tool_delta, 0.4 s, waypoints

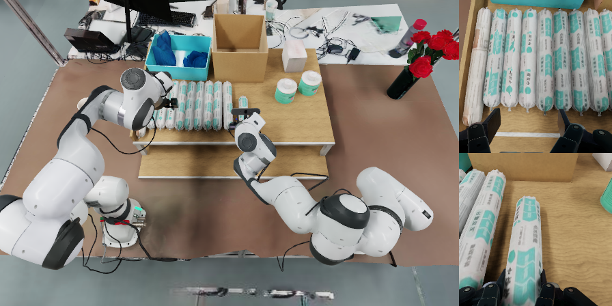R 63 1033 689, 2 70 71, 100 -2 -1, 39. L -277 866 655, 0 91 40, 100 1 0, 71. Camera 1223, -1 89 45, 100 1 0

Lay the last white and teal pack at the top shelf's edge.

R494495508501497501461 L500500500500500500499
